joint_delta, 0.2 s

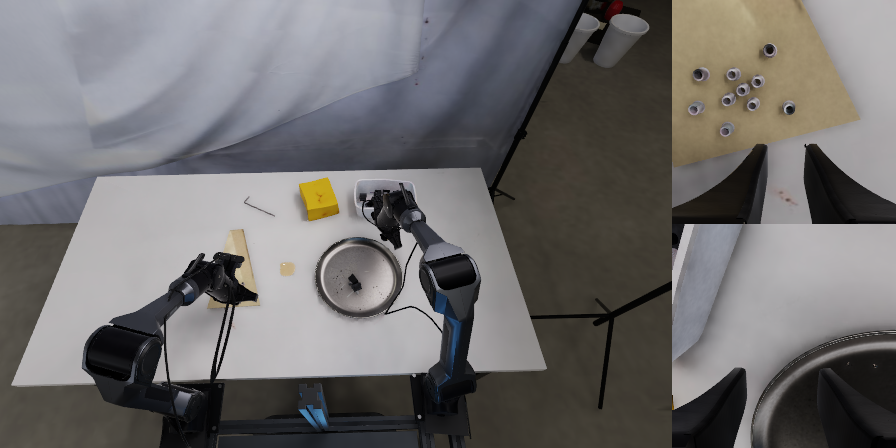R joints 19 117 -86 0 50 84, 445 -213 89, 25 5 -97, -91 -32 -26, 42. L joints -19 91 -45 -1 42 2, 266 218 64, 13 -4 -99, -28 -96 0, 21. Camera -117 -44 1026, 53 -3 -85, -6 -100 0

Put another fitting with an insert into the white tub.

R533478542502517510501 L502413558500447497501
